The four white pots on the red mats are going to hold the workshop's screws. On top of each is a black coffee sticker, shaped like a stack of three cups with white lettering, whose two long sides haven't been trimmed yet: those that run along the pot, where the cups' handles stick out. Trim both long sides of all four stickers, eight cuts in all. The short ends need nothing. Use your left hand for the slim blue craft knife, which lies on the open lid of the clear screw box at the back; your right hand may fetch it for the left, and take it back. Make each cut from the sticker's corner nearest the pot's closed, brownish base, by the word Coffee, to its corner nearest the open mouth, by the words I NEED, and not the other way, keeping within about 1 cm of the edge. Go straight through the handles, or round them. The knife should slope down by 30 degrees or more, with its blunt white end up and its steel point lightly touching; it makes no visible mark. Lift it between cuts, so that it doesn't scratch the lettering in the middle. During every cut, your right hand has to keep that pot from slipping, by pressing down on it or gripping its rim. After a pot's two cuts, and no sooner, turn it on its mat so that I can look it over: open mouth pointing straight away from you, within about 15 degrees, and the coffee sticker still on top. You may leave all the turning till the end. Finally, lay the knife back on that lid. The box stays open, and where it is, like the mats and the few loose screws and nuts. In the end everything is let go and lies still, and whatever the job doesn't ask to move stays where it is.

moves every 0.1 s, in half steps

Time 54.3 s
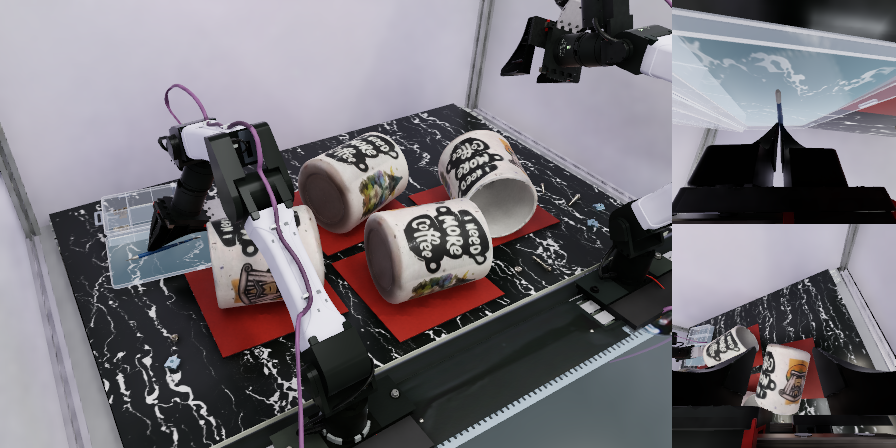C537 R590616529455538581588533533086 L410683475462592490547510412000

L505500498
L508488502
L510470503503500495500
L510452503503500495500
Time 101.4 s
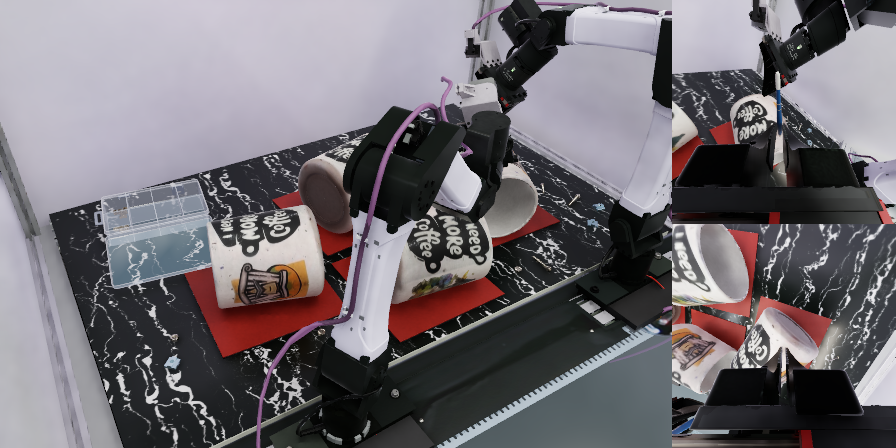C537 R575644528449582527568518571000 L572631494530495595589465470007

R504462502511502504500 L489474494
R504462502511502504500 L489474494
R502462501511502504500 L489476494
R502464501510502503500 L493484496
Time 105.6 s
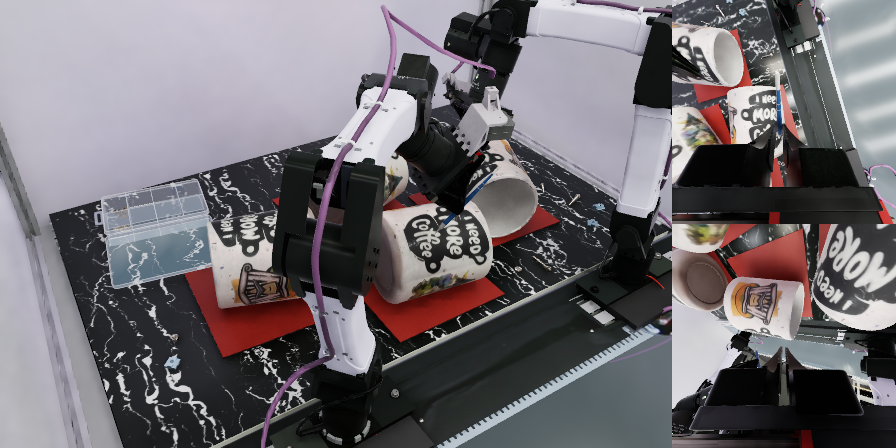C537 R558635479471592475592534517000 L547633439572566519519506402007

R496514436469516474500 L480552441481532492493
R497514446471512478500 L484548446481526492493
R500514454474510477500 L489542453484524491493
R503514461476510478500 L493540458485520490493
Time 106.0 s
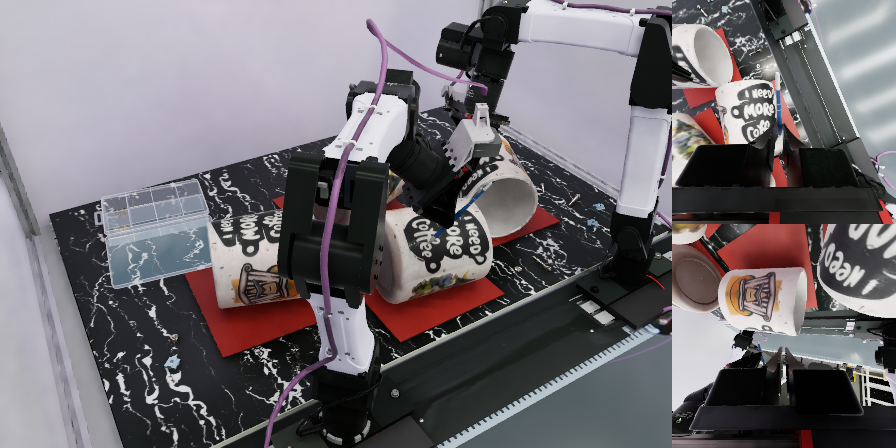C537 R556636474476592469595528510000 L543638436574566511509506401007

R505514462477508479500 L493540462485516490493
R505512462478508481500 L495538463483514489493
R505510462480506482500 L497534464483514489493
R505512462480506482500 L497532464483512489493
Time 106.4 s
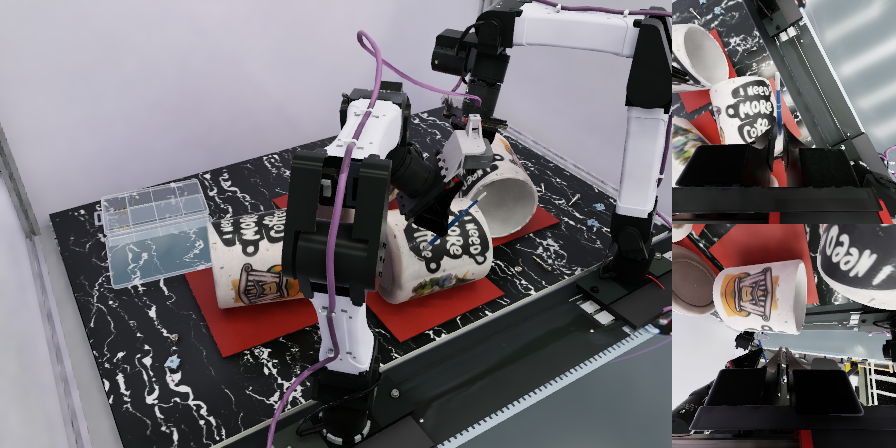C537 R556637472479592467597525507000 L542641435575566508504508400007

R507514463481506481500 L497532464483512489493
R507514467481506481500 L499528463482510490493
R509512471484504484500 L503522465481508489493
R512510474485502485500 L505520466481504489493
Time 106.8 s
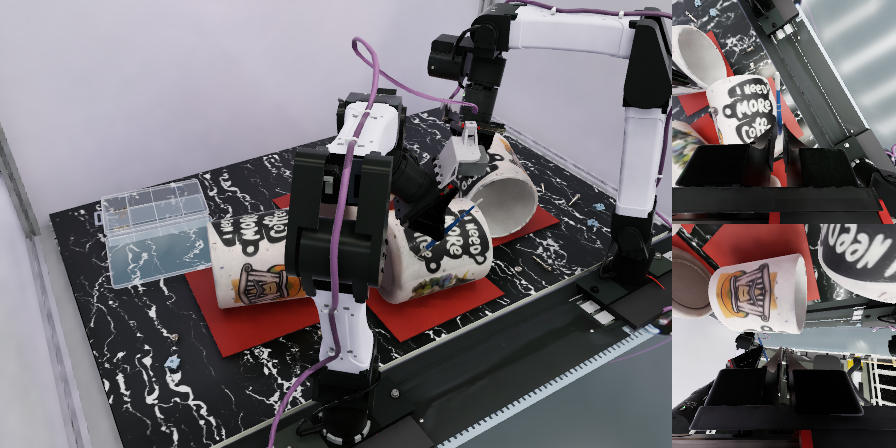C537 R555638470481592465598521504000 L541643435576565505499509400007

R511508476486502488500 L505518466478502490493
R512508477486502488500 L505516466478502490493
R511508479486502488500 L506514469480502491493
R511508481488500489500 L505512471481500492493
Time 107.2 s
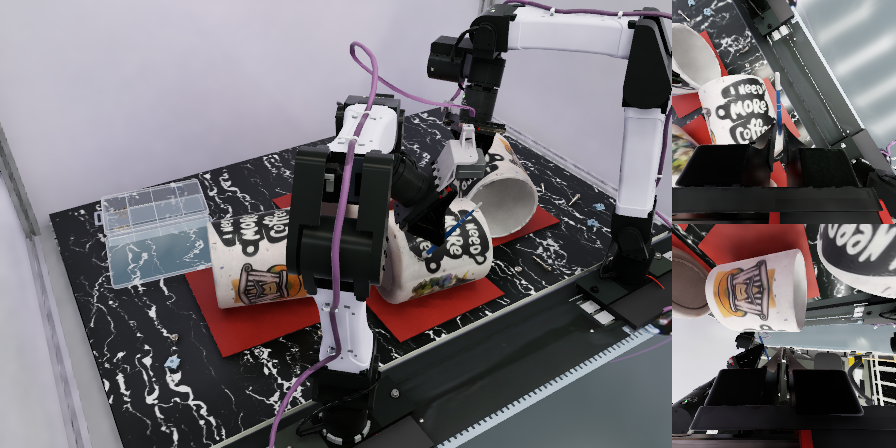C537 R555638469483591463598519503000 L541644433577564502499505400007

R509508484489500492500 L505508478487500495493
R507506490494500494500 L502502488493500496493
R506502494 L502498496
R506504497
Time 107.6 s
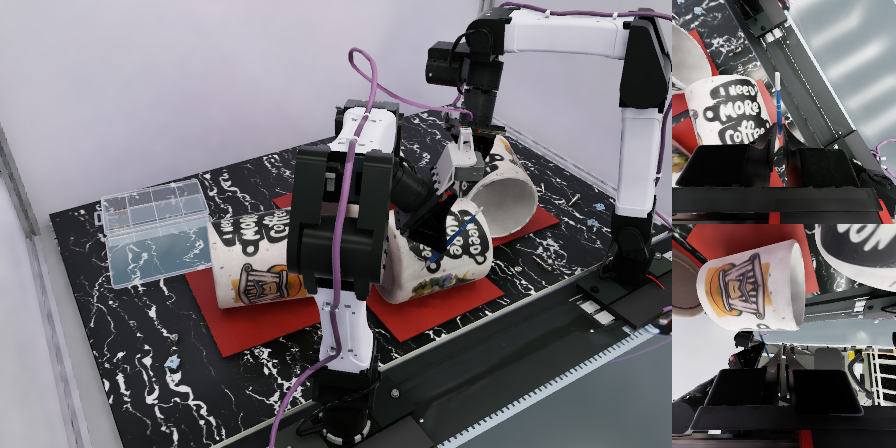C537 R556638467485590459599517502000 L541645431579562499498500400007

R505504498
hold
hold
hold
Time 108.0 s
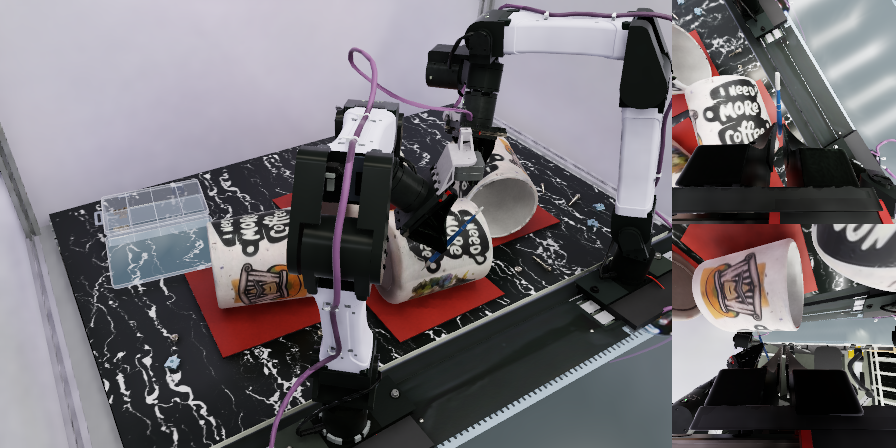C537 R557639467487590459599516502000 L541645431579562499498500400007

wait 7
R496510503500500500500 L497500505
R495522504499500497500 L495500509
R493534505498500495500 L495502513
R489542508497500494500 L494502515
R489544508497500494500 L493500517
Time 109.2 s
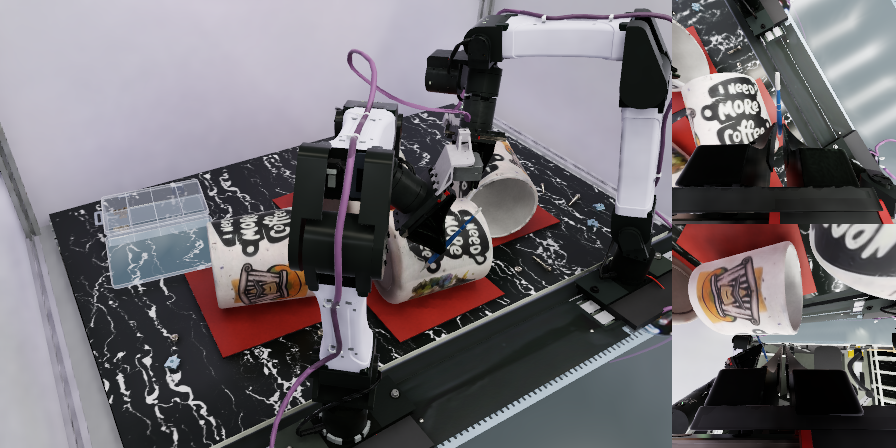C537 R557642467488590458599514502000 L541646431578562498499498400007

R489546508497500494500 L492496519
R492542507498498495500 L493494521506502501493
R492536507 L493492521507502499493
R492534507 L494490519507502499493
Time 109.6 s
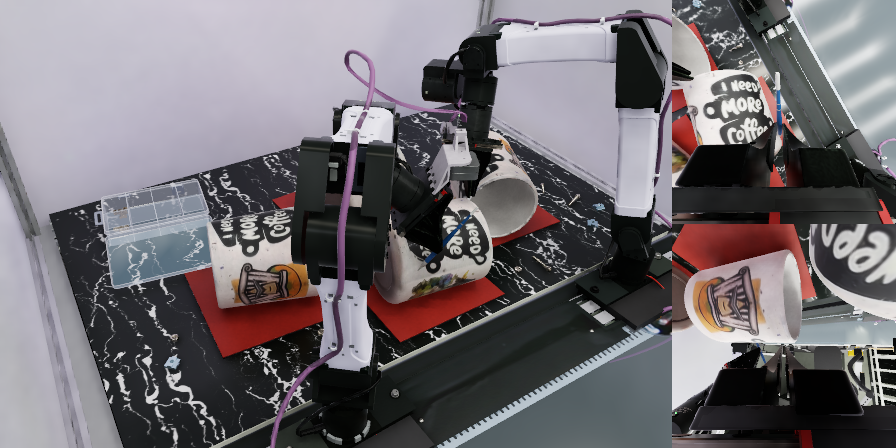C537 R556646467489590457599513502000 L540647433578562498499498400007

R493534505 L494490519
R493536505 L496488520
R493536505 L497488519
R494530506 L497488519
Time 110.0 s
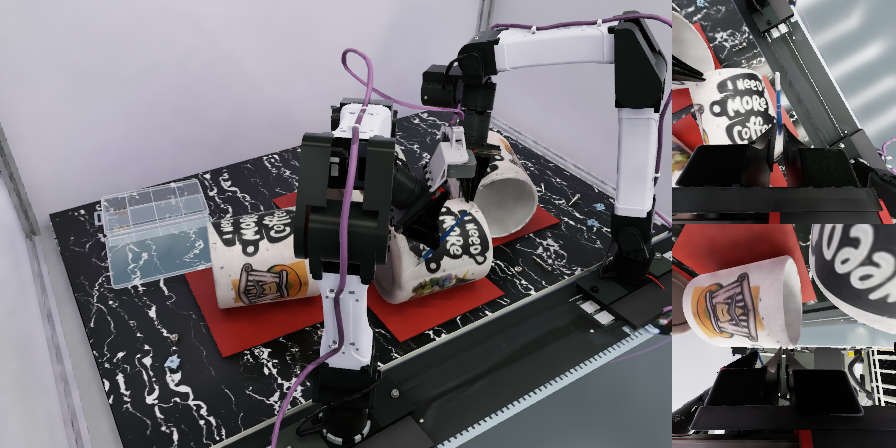C537 R556648467489590458599513502000 L539647435578562499500499400007

R494524506 L495488518
R495520504 L497488514
R495520504 L500488513
R495520504 L506488515505504498493
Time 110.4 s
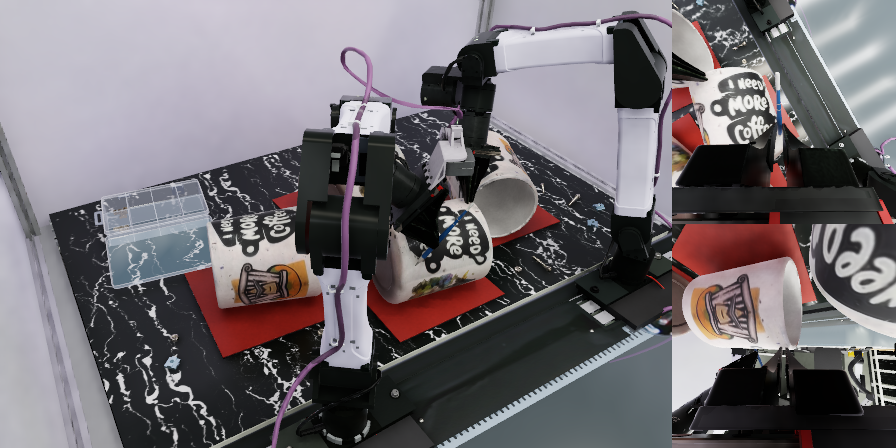C537 R556649467489590457599513502000 L539647436578562498500497400007

R495520504 L512488516505506498493
R495520504 L520490518504510497493
R495520504 L528490520505512498493
R497518505 L534494521506514497493
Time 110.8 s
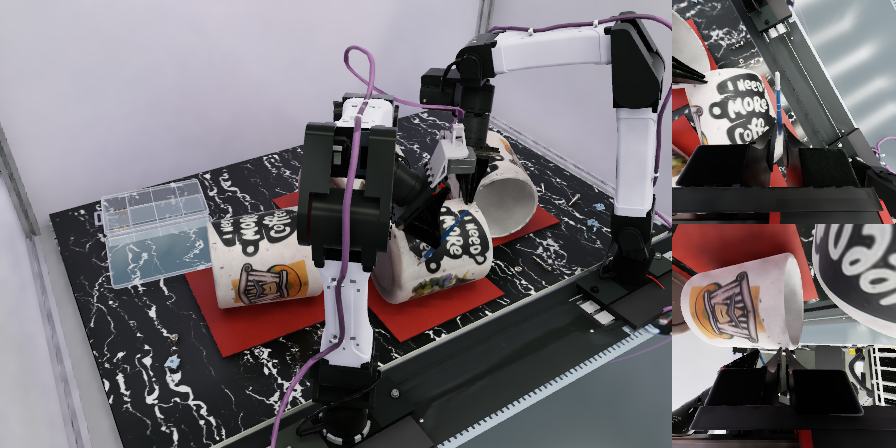C537 R556649466489588455599513501000 L541648436578562494498493400007

R500518509 L540496522507516495493
R501518510505498496500 L542496523507516495493
R500518512506498497500 L544494524508516493493
R501516510506498497500 L546490525511516492493
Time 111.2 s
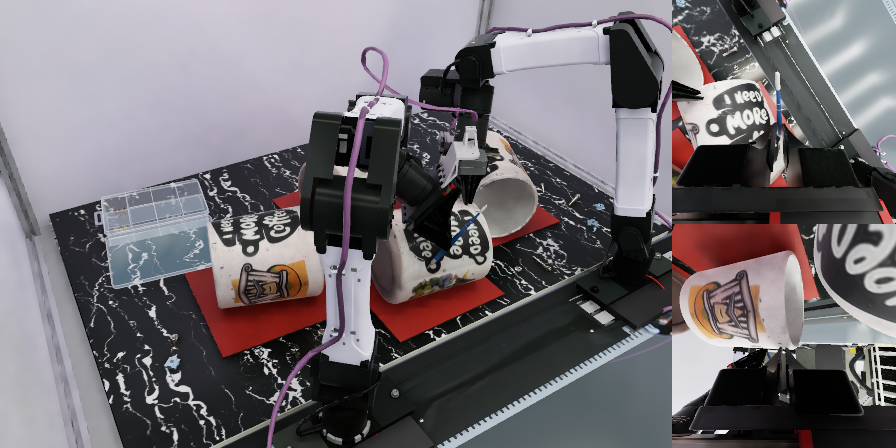C537 R555649466489588454599513501000 L545649437577562488492490401007

R500518512506498497500 L545486527513514493493
R500518512506498497500 L546484528514514492493
R500518512506498497500 L548486529514514492493
R501518510506498497500 L548486529514512492493
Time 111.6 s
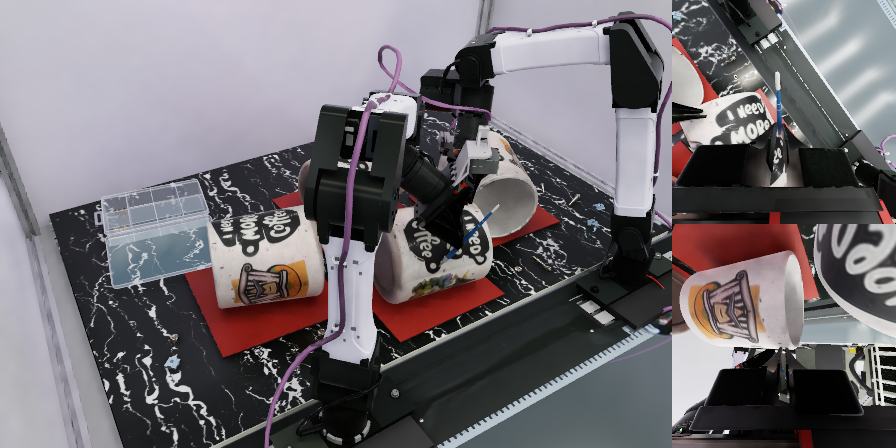C537 R555649466489588454599513501000 L550650438577561483486491401007

R501518510506498497500 L548488529514512492493
R501518510506498497500 L550486529515512492493
R500518512506498497500 L550486529515510492493
R500518512506498497500 L550488529515510492493
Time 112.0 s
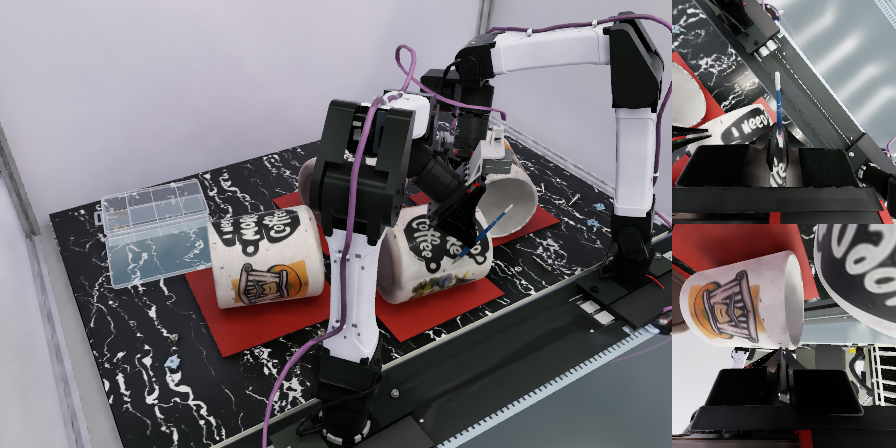C537 R555649466489588454599513501000 L556650439577561480481492402007

R500516512506498497500 L548490529515508492493
R500518512506498497500 L547490530515508492494
R500518512506498497500 L549490531515508492494
R501518510506498497500 L549488531515508492494
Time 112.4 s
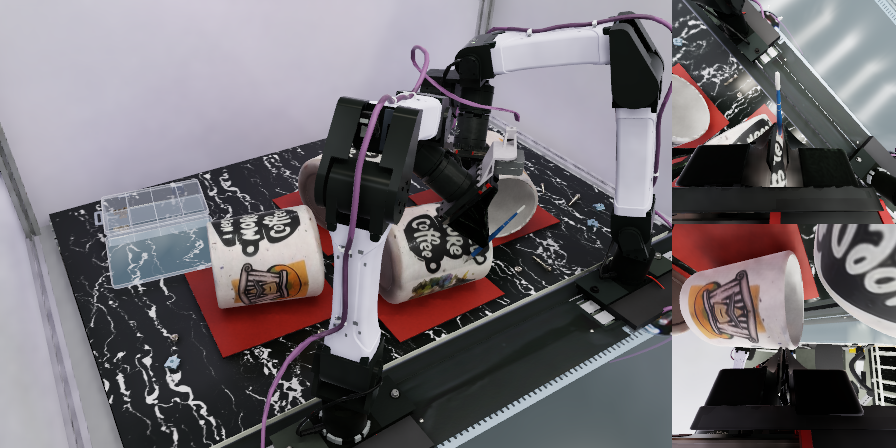C537 R555649466489588454599513501000 L561651440577560478477494403007

R501518510506498497500 L551488532517508493494
R500518512506498497500 L551486532517508493494
R500518512506498497500 L551486532519506494494
R500518512506498497500 L545484531518506496494
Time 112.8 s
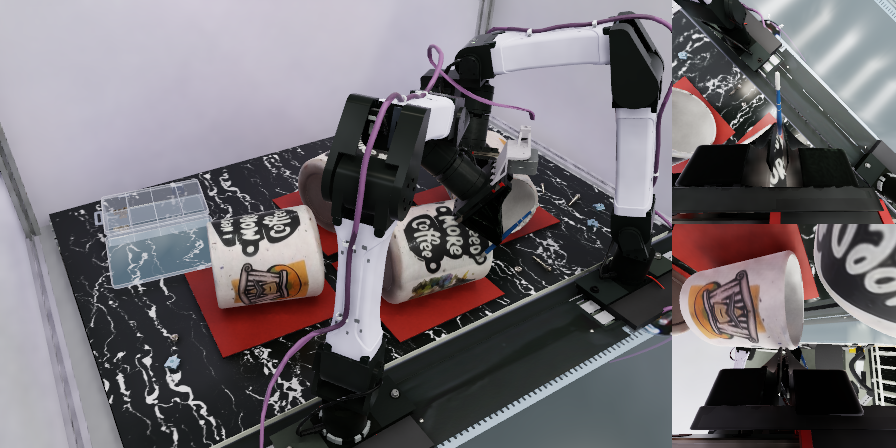C537 R555649466489588454599513501000 L566651442577559477474497404007

R500518512506498497500 L540482531517504498494
R500516512506498497500 L531484531514502499494
R500518512506498497500 L524486527514502499494
R500518512506498497500 L516488504512500500494
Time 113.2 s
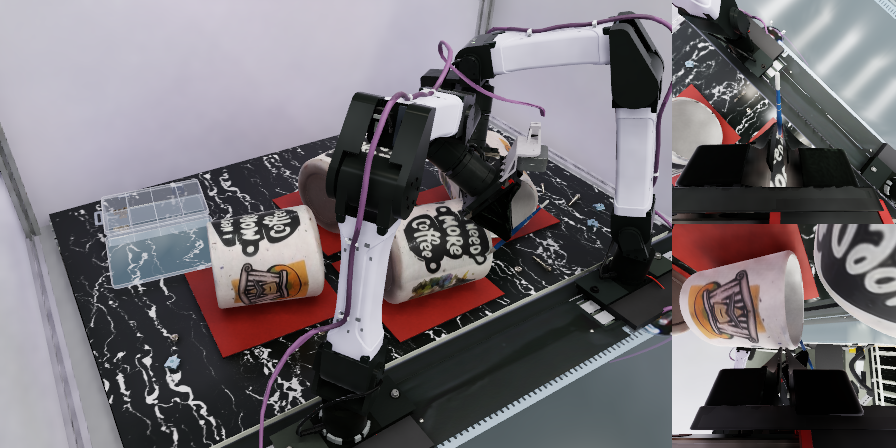C537 R555649466489588454599513501000 L571649443578559477472499404007

R500518512506498497500 L514486483512500500493
R500518512506498497500 L505474478513494498493
R500518512506498497500 L492462473511488497493
R500518512506498497500 L477440480513476493493
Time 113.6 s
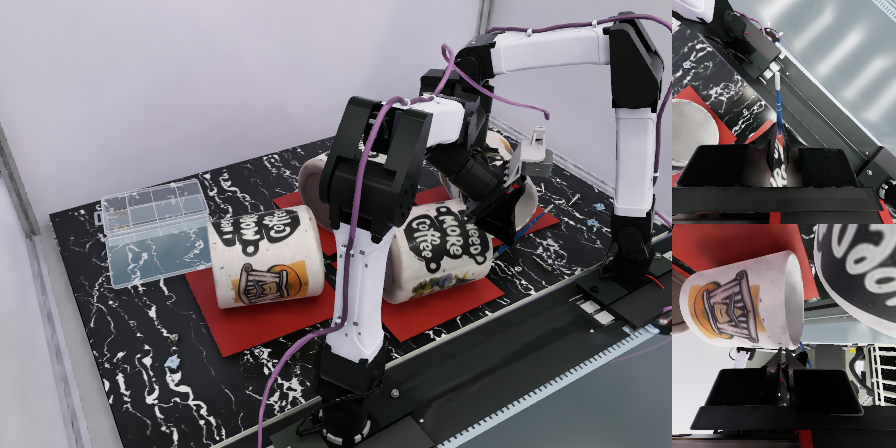C537 R555649466489588454599513501000 L571648439578559479474501403007

R500518512506498497500 L468432483515466490493
R500516512506498497500 L457434488516458488493
R500518512506498497500 L452434497519454485493
R500518512506498497500 L449440518524450486493
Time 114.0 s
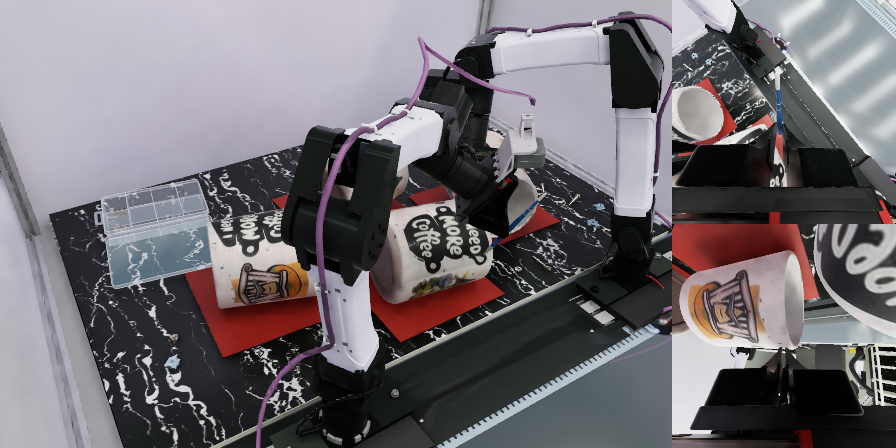C537 R555649466489588454599513501000 L564639433584554496490508401007

R500518512506498497500 L449448527526448485493
R500518512506498497500 L451456535529450484493
R500518512506498497500 L451460539529450484493
R500518512506498497500 L465466540525462488493
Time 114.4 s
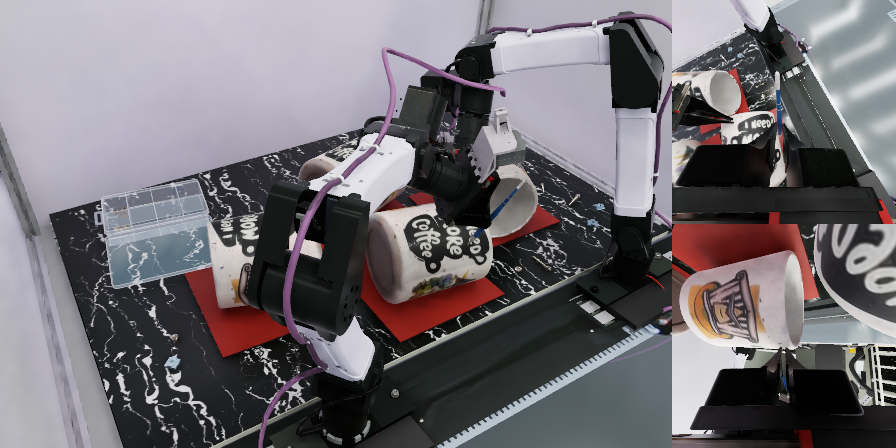C537 R555649466489588454599513501000 L557635434586549517510517402007

R500518512506498497500 L468466542526464487493
R500518512506498497500 L472470539525466488493
R500518512506498497500 L467474536523466487493
R500518512506498497500 L476470532522472489493
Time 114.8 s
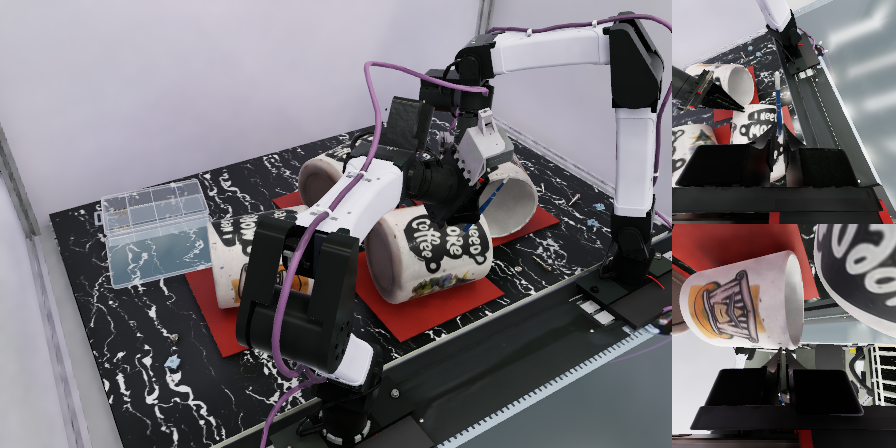C537 R555649466489588454599513501000 L552633436584542533525523406007

R500518512506498497500 L477466533522476489493
R500518512506498497500 L480472532519478490493
R500518512506498497500 L477474531518478492493
R500518512506498497500 L476472528519476490493
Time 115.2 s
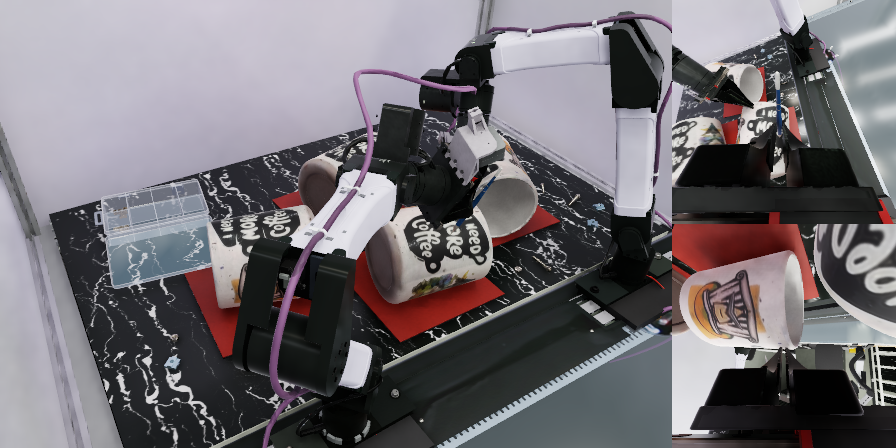C537 R555649466489588454599513501000 L550631437583537541533527409007

R500518512506498497500 L476470528521476491493
R500518512506498497500 L478472527519478490493
R500518512506498497500 L483474527515482492493
R500518512506498497500 L488476526514486496493
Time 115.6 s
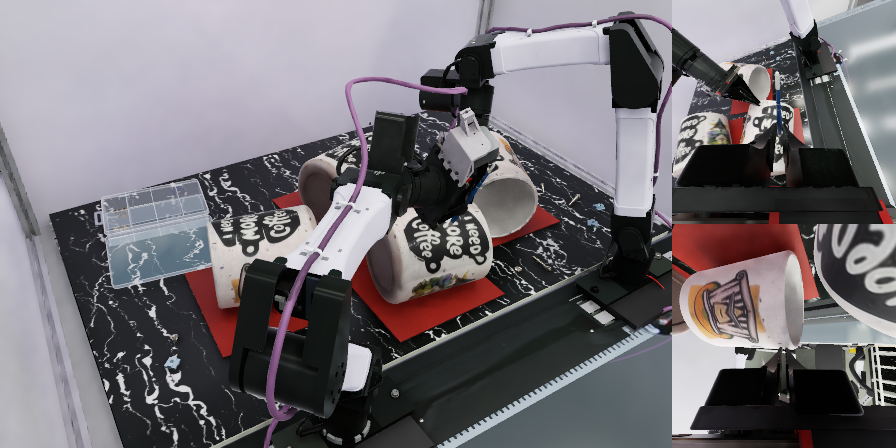C537 R555649466489588454599513501000 L548630438582533547539529413007

R500518512506498497500 L492478523511488497493
R500518512506498497500 L493480521511490497493
R500518512506498497500 L494480519511490497493
R500518512506498497500 L495482518511492497493
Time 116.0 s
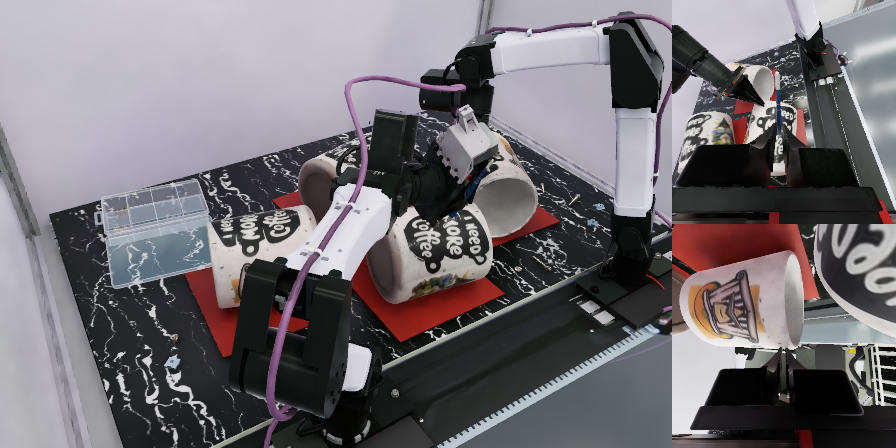C537 R555649466489588454599513501000 L547629440580531551542531415007

R500518512506498497500 L496488511507494499493
R500518512506498497500 L497494505
R500518512506498497500
R500518512506498497500
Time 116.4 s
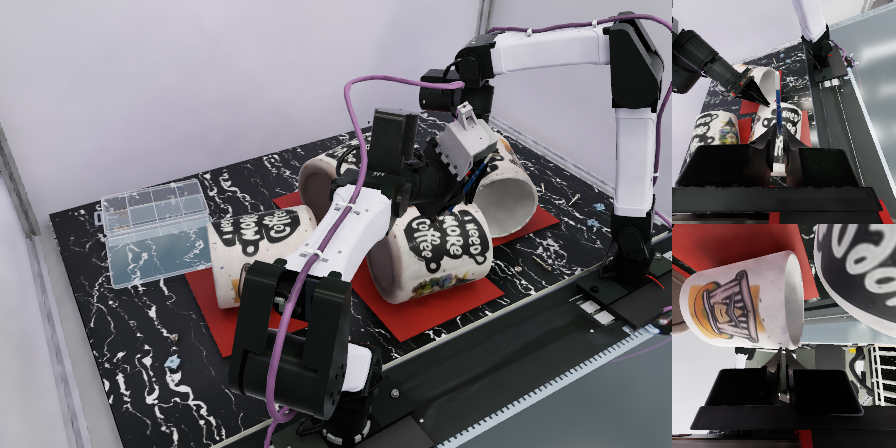C537 R555649466489588454599513501000 L547628441579529554544533417007

R500518512506498497500
R500516512506498497500
R500518512506498497500
R500518512506498497500 L485496503507490492493
R500518512506498497500 L468490508513478484493
R500518512506498497500 L453488511519468478493
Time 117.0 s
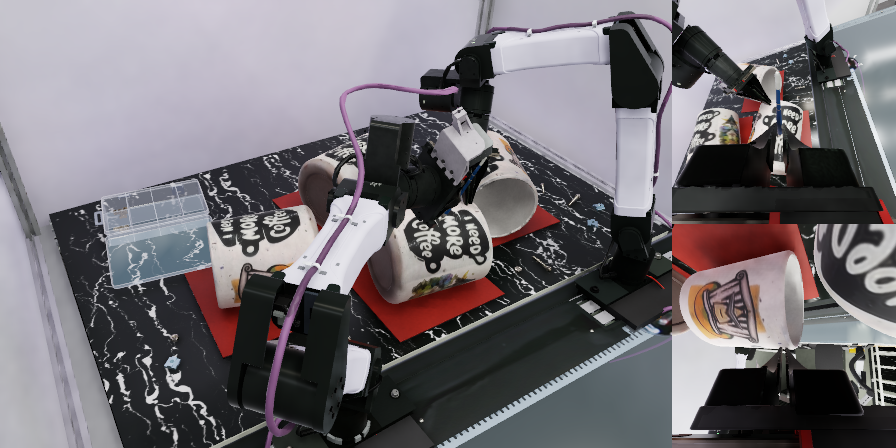C537 R555649466489588454599513501000 L544629441577526558549534420007

R500518512506498497500 L447480517523462474493
R500518512506498497500 L446480523523460469493
R500518512506498497500 L447486526521460466493
R500518512506498497500 L447490526516462466493
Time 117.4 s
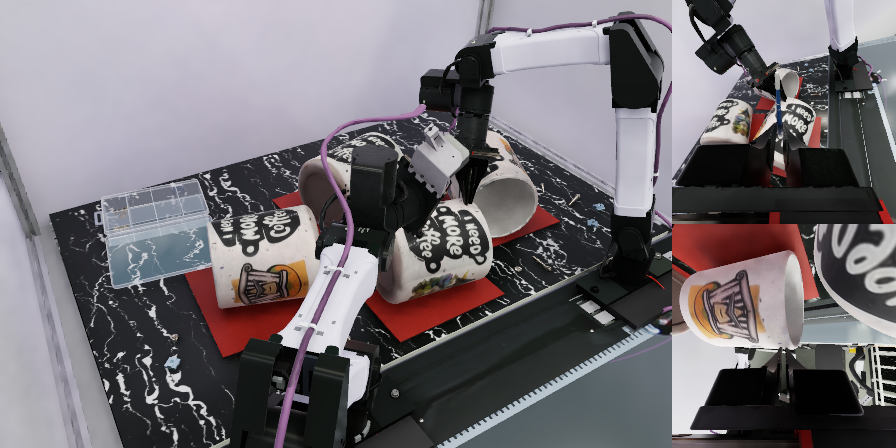C537 R555649466489588454599513501000 L537629442568509573567534434007

R500518512506498497500 L454490523515466467493
R500518512506498497500 L460484519515472469493
R500518512506498497500 L473480512512480477493
R500518512506498497500 L475482512511484481493
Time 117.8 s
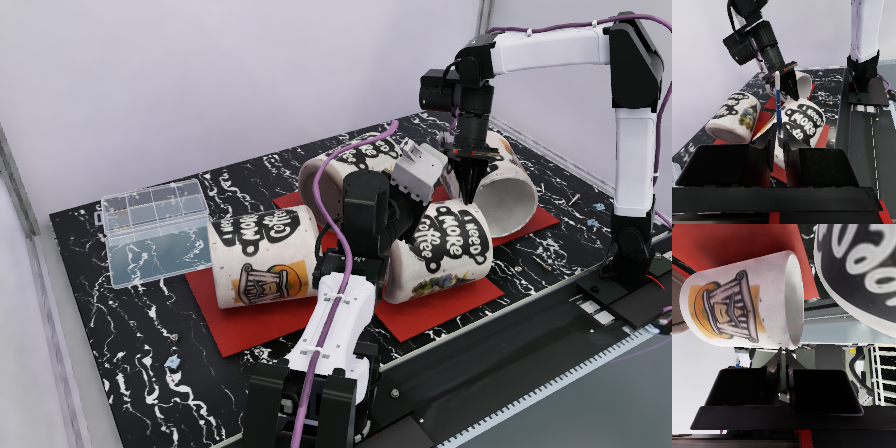C537 R555649466489588454599513501000 L532629444559498581578527444007

R500518512506498497500 L477484508510486482493
R500518512506498497500 L476494507509484484493
R500516512506498497500 L477498505507484483493
R500518512506498497500 L477496505507484483493
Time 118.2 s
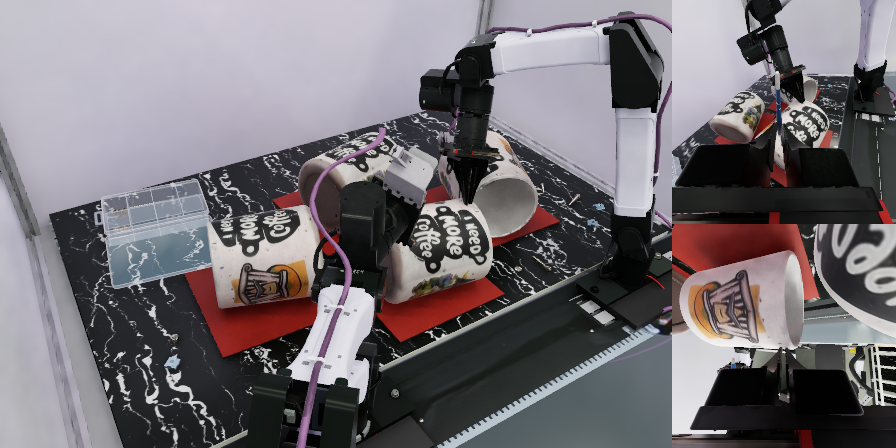C537 R555649466489588454599513501000 L529630444553491584583523450007

R500518512506498497500 L478494506508486486493
R500518512506498497500 L483492507506490489493
R500518512506498497500 L487490507504492493493
R500516512506498497500 L491490504505494496493
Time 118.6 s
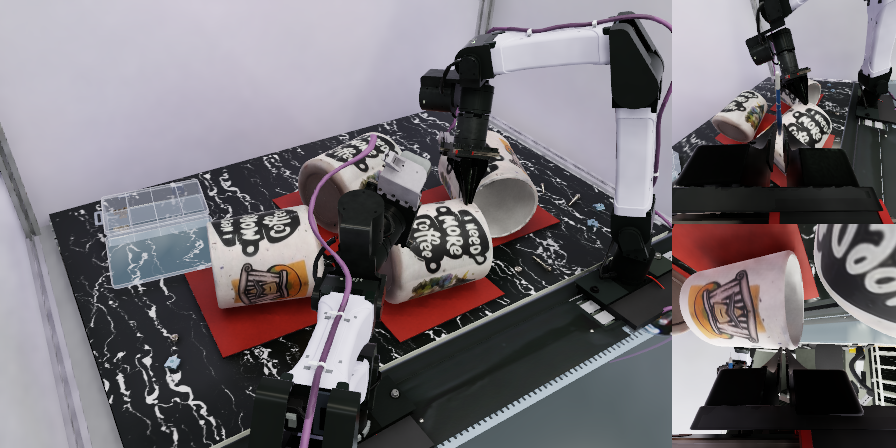C537 R555649466489588454599513501000 L527630445550487586586520453007

R500518512506498497500 L494492503
R500518512506498497500 L494496503
R500518512506498497500 L495498502
R500518512506498497500 L496498503
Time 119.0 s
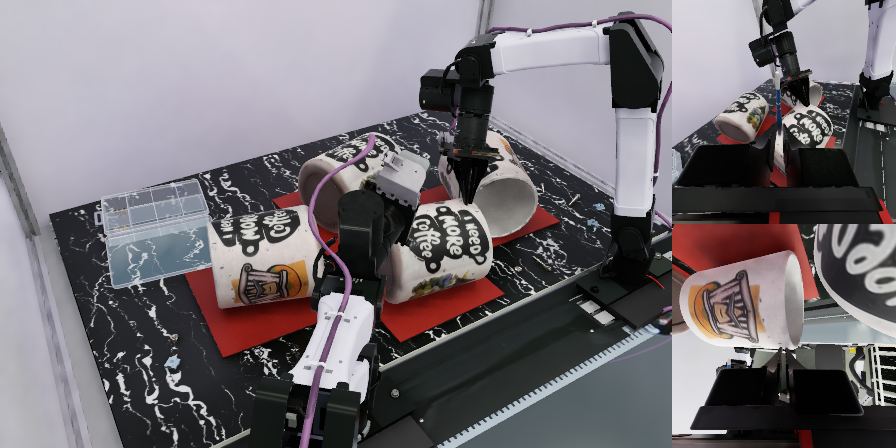C537 R555649466489588454599513501000 L527629445549486586587520454007

R500518512506498497500
R500518512506498497500
R500516512506498497500
R500518512506498497500
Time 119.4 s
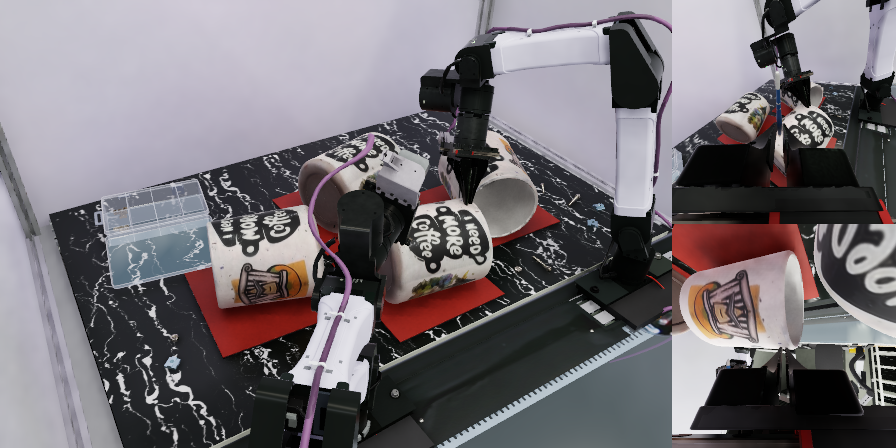C537 R555649466489588454599513501000 L526629445548485586587520455007

R500518512506498497500
R500518512506498497500
R500518512506498497500
R500518512506498497500
R500518512506498497500
R500518512506498497500 L500516500497502501493
R500518512506498497500 L502526501
R500518512506498497500 L503532499
R500518512506498497500 L505530496
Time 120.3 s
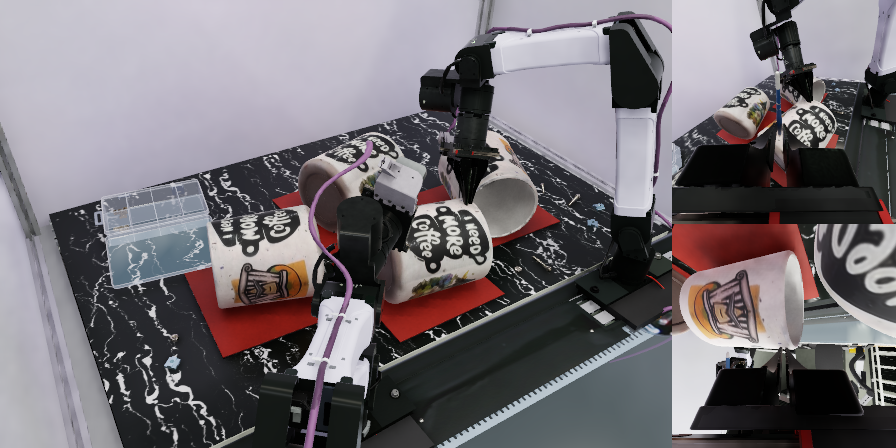C537 R555649466489588454599513501000 L525633446547488587588519456007

R500518512506498497500 L506516494
R500516512506498497500 L506512494
R500516512506498497500 L507512495
R500518512506498497500 L509510496
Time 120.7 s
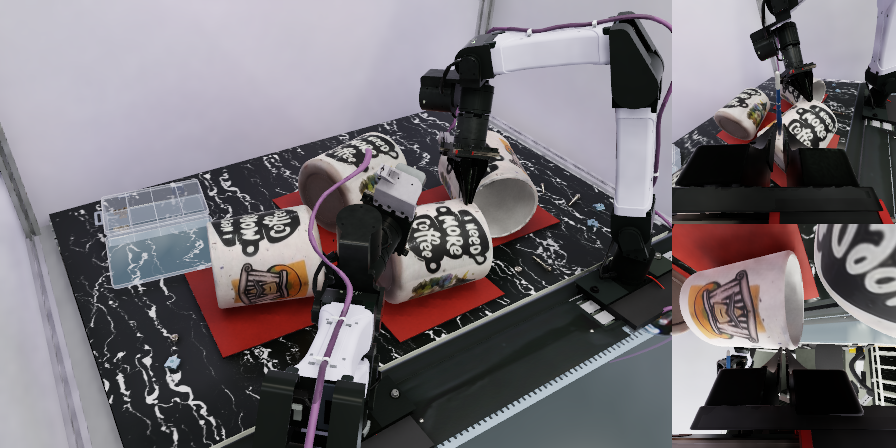C537 R555649466489588454599513501000 L525634445547485587588520456007

R500518512506498497500 L513510498495504502493
R500518512506498497500 L518512501493504501493
R500518512506498497500 L523512508492506502493
R500518512506498497500 L527512513491506504493
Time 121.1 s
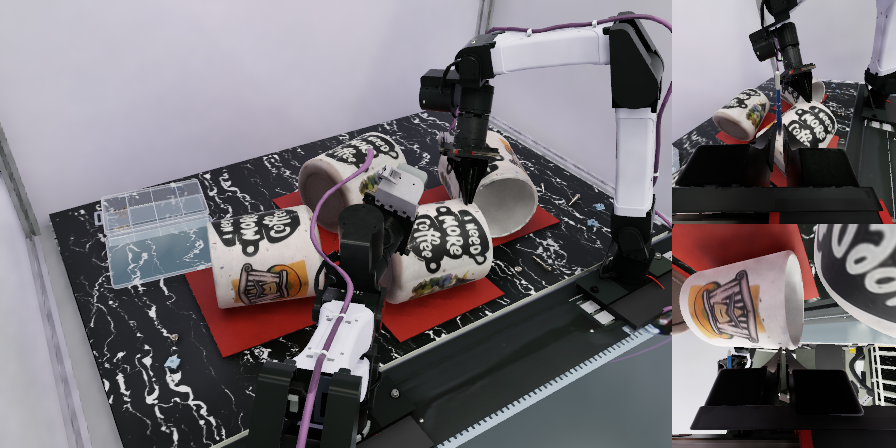C537 R555649466489588454599513501000 L527634446547485587588520456007

R500518512506498497500 L533512518490508506493
R500518512506498497500 L536512522487508507493
R500518512506498497500 L539512524489508508493
R500518512506498497500 L540514522489508508493
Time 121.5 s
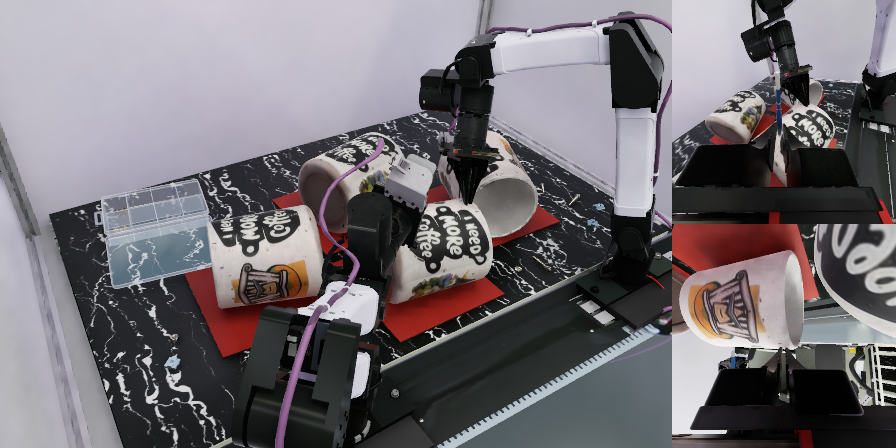C537 R555649466489588454599513501000 L531634450550488586586519453007

R500518512506498497500 L542514518492508507493
R500518512506498497500 L544516515492508507493
R500516512506498497500 L544514511493510508493
R500518512506498497500 L546516507493510508493
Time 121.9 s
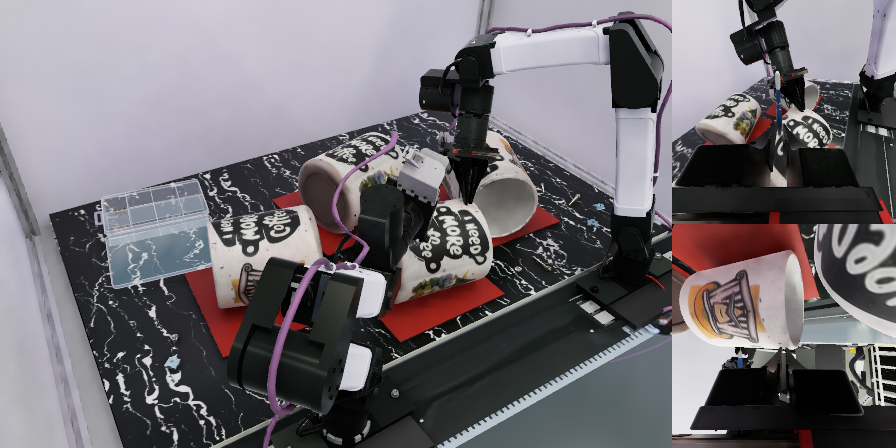C537 R555649466489588454599513501000 L536634452552488585585519451007

R500518512506498497500 L547516505493512510493
R500518512506498497500 L550516504493512510493
R500518512506498497500 L550514504493512510493
R500518512506498497500 L550516504494512511493
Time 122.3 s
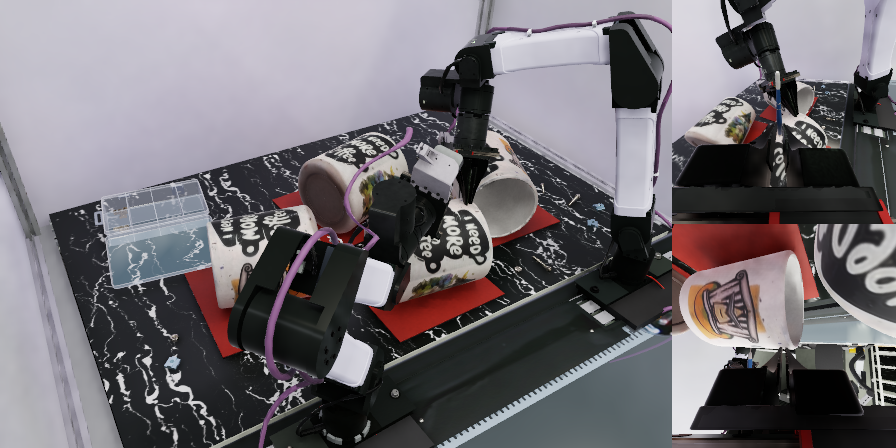C537 R555649466489588454599513501000 L542634454555489583583520448007

R500518512506498497500 L549516506494514511493
R500518512506498497500 L549514506493514512493
R500518512506498497500 L551514507493514512493
R500516512506498497500 L553516504492516514493
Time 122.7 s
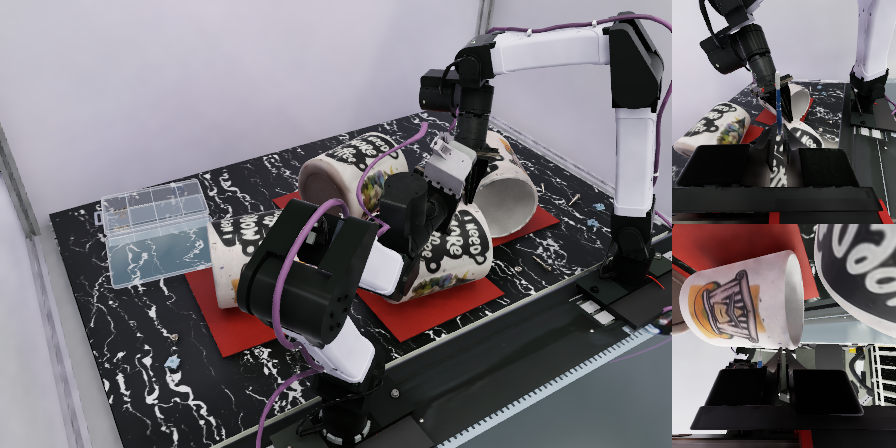C537 R555649466489588454599513501000 L547634456558491581580522445007

R500518512506498497500 L554522505490516515493
R500518512506498497500 L554522502490516515493
R500518512506498497500 L552522501490516515493
R500518512506498497500 L549522497490516515493
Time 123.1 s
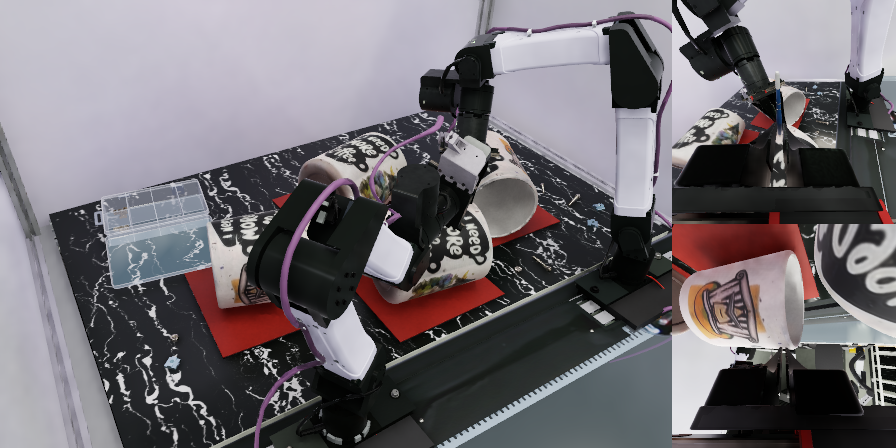C537 R555649466489588454599513501000 L552634458561493579578523442007

R500518512506498497500 L541524495490514515493
R500518512506498497500 L538524493491512513493
R500518512506498497500 L529502497491512513493
R500518512506498497500 L522480501492510511493
